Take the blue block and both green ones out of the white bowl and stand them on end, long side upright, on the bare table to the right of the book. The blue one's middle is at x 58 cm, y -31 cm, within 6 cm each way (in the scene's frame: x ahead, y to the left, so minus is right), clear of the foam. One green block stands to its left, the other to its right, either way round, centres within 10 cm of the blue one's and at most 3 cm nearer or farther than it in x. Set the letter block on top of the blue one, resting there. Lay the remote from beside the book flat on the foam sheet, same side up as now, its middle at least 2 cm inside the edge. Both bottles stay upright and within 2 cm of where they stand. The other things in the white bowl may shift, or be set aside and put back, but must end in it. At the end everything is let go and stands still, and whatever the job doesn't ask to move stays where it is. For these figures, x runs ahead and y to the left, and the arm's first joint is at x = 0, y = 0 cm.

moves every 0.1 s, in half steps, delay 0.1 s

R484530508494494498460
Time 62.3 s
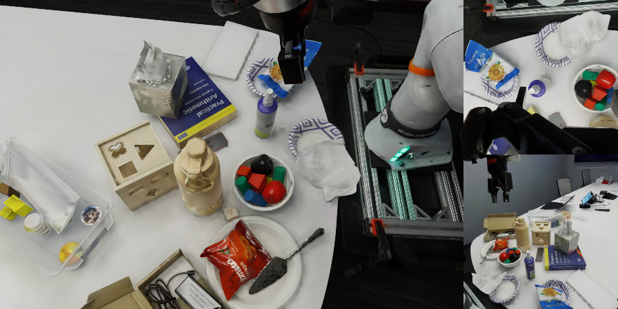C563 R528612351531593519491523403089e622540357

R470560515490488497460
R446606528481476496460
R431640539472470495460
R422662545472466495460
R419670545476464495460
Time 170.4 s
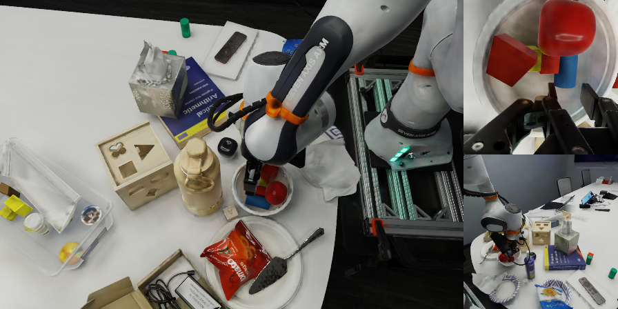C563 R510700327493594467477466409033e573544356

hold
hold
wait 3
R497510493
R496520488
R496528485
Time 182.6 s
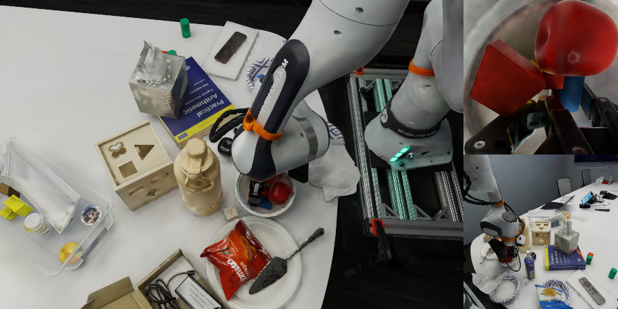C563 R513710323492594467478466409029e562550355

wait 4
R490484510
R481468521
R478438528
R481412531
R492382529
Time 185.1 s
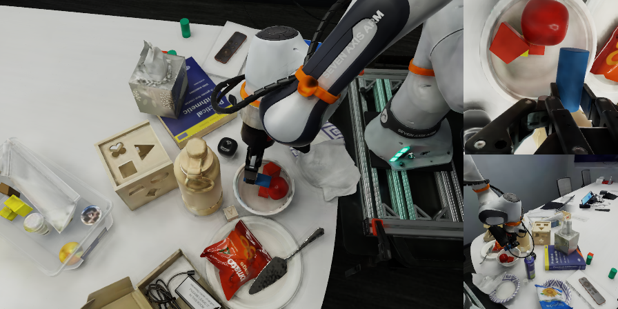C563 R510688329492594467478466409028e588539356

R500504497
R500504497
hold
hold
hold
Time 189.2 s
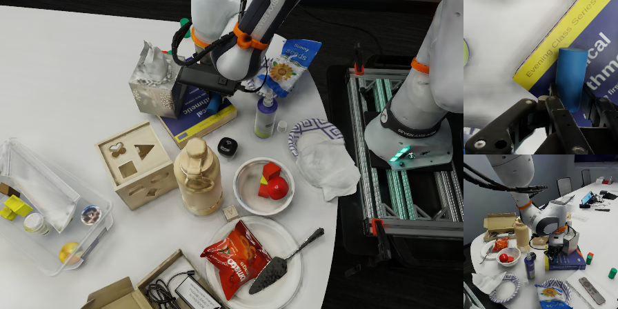C563 R488700394499600497405500530031e563550374

R500502500500500500507
hold
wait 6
R500500500484500506500
R501498498466500510500
R501496498440500519500
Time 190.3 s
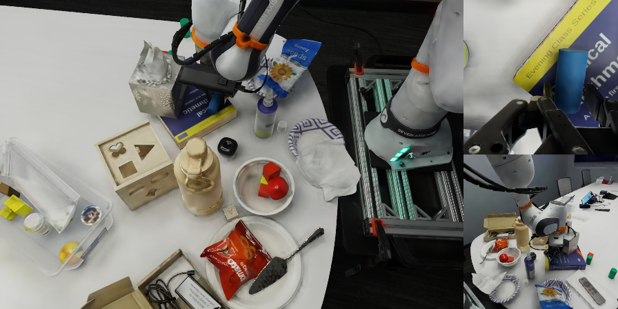C563 R488701393497600492405500531041e563550377

R500494503421498525500
R496490502412496531500
R487488501410496534500
R481488496421498532500
R475490490432498530500
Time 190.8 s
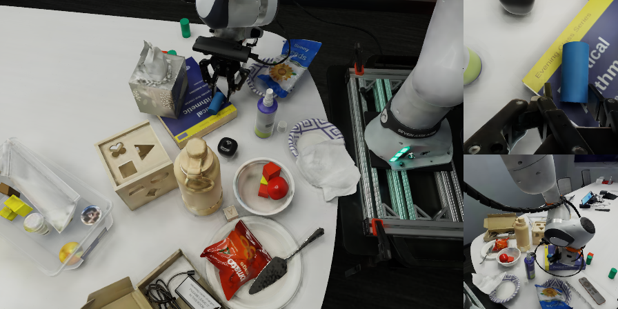C563 R491700395486586451405502531041e565553389

R473496486452498522500
R473498483468498517500
R476494483481498513500
R480488483487498511500
R484488484491500509500
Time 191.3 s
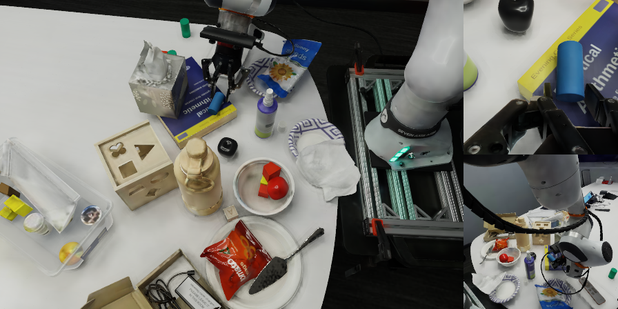C563 R489702395479571432405501531041e563560401

R489488487493500507500
R490488490493500507500
R490488493493500507500
R493488495494500505500
R496490499495502504500
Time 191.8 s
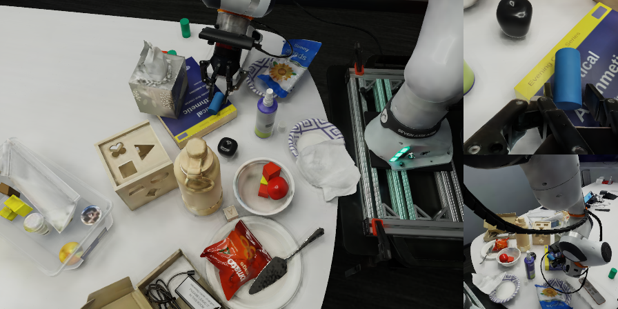C563 R488701393478569431405500530041e563560402

R497494500
hold
hold
hold
hold
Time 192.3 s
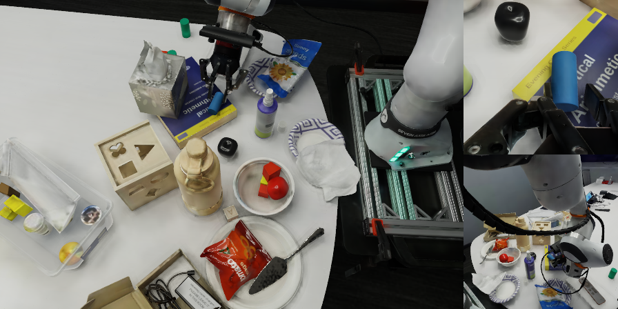C563 R487700393477567430405499531041e564560402

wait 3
R502500501500500500460
R502500501500500500460
R502500501500500500462
R502500501500500500472
R502500501500500500473
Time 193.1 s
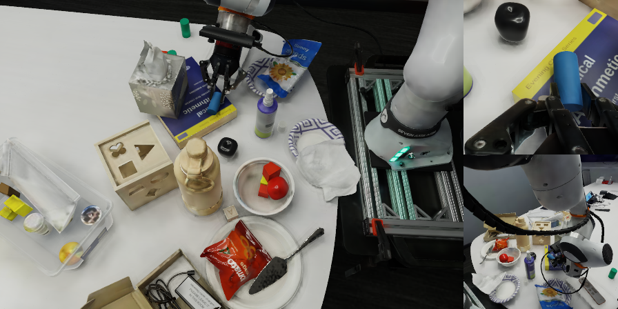C563 R487700393477567430405499531028e564560402

R502500501500500500473
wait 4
R502478501
R500456500
R500430500
R502406501
R504420501
R510442500
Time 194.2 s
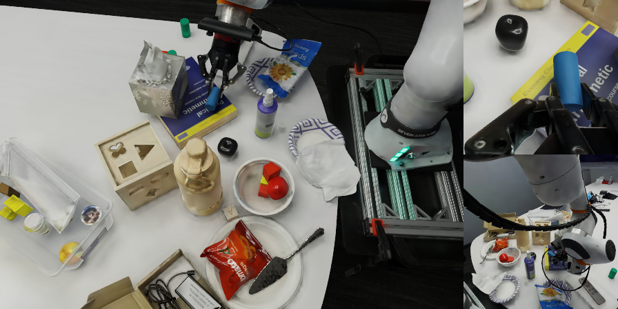C563 R486693393476566429405498530028e565558400

R515470496503500495490
R519486494503500495490
R519494494502500494490
R519494494502500494490
R515492496503500495490
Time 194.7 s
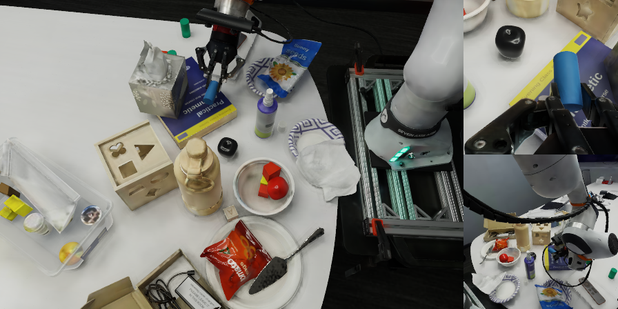C563 R486689393476566429405498530028e568555397

R513492499
R509494501
R506498502
hold
R500504500
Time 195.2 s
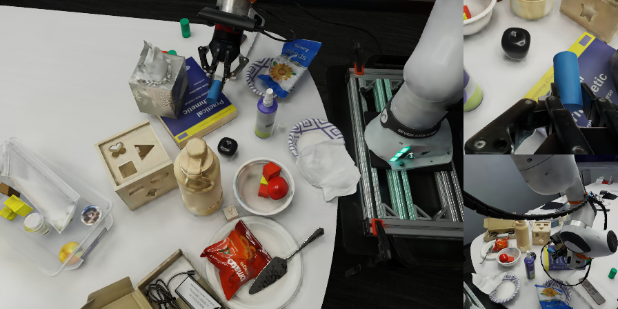C563 R488687393477567430405499530028e569553396

R497506500
R497506500
R496504502
R496504502
R496504502
R496504502
R496504502
R496504502
R494504501
R496504499
R496504499
R496504499
R496502499
R496500499
R496498499
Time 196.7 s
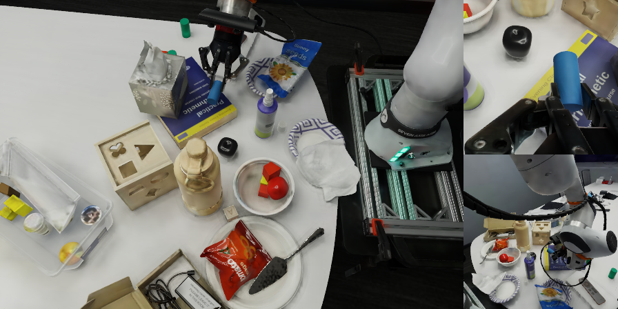C563 R488688393477568430405499530028e569553396

R496498502
R497500500
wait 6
R495494514508494513490
R489490529518488527490
R482484549531478546490
